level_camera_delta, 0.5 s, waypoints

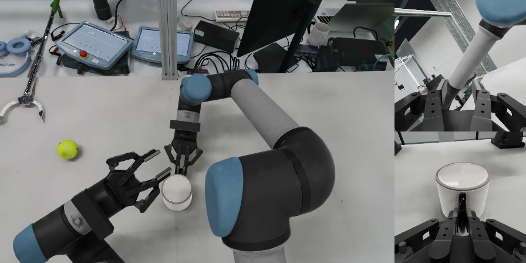R -18 776 314, -11 47 -88, -99 1 12, 11. L -61 508 221, 82 -15 55, 54 54 -65, 38. Camera 827, 4 86 51, 100 -4 0

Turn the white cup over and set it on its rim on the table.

R500501500500500500540 L500500500501500500501
